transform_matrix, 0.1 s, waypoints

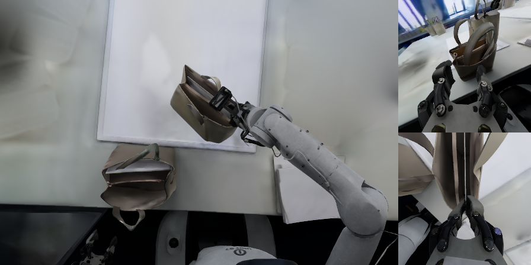R 541 -5 309, 28 34 -90, 77 -63 1, 1. L 144 405 289, 92 -38 -9, -39 -89 -24, 52. Camera 394 149 1598, 6 -4 -100, -1 -100 4
right matrix: 0.568 0.774 0.280 0.541 0.697 -0.633 0.335 -0.005 0.437 0.005 -0.900 0.309; gripper: 0.001
left matrix: -0.014 -0.392 0.920 0.144 -0.254 -0.888 -0.383 0.405 0.967 -0.239 -0.087 0.289; gripper: 0.052

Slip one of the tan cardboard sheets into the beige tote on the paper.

right matrix: 0.568 0.774 0.280 0.539 0.698 -0.633 0.334 -0.005 0.436 0.006 -0.900 0.301; gripper: 0.000
left matrix: -0.018 -0.395 0.918 0.144 -0.257 -0.886 -0.386 0.406 0.966 -0.243 -0.085 0.289
